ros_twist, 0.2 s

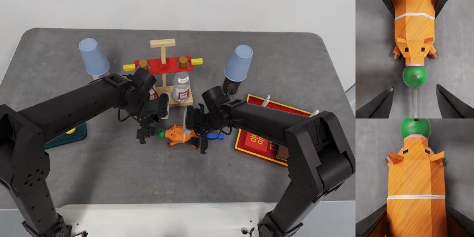R 307 -73 28, 3 53 -85, 100 -6 0, 54. L 312 37 76, -3 -37 -93, -100 6 1, 47. Camera -2 -12 747, 46 -3 -89, -1 -100 3

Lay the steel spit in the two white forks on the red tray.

right_twist: {linear: {x: -0.006, y: -0.018, z: 0.064}, angular: {x: -0.04, y: 0.00, z: -0.01}}
right_gripper: {position: 0.013}
left_twist: {linear: {x: 0.000, y: 0.000, z: 0.000}, angular: {x: 0.00, y: 0.00, z: 0.00}}
left_gripper: {position: 0.048}
